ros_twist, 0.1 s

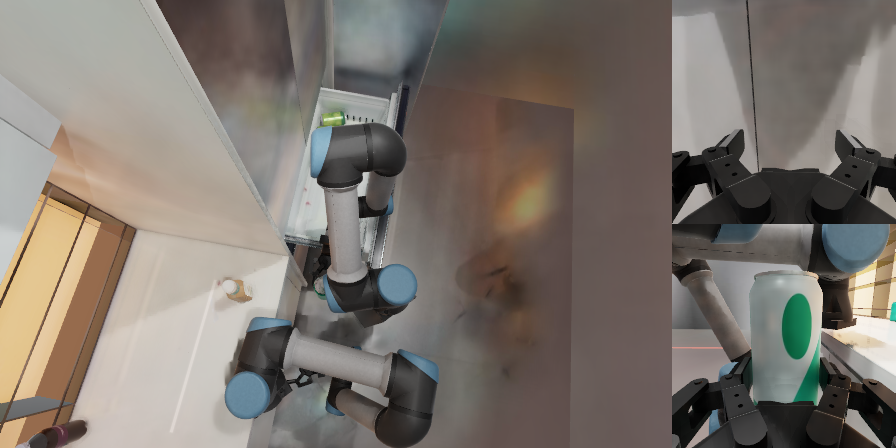R 143 -90 798, -68 73 6, 73 69 0, 60. L 1 203 536, 44 90 -8, 90 -44 0, 85. Camera -15 -25 2083, 24 -17 -96, -58 -81 0

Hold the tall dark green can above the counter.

right_twist: {linear: {x: -0.045, y: 0.048, z: 0.004}, angular: {x: 0.00, y: 0.00, z: 0.00}}
right_gripper: {position: 0.020}
left_twist: {linear: {x: -0.015, y: -0.165, z: 0.242}, angular: {x: -0.07, y: 0.09, z: -1.00}}
left_gripper: {position: 0.085}
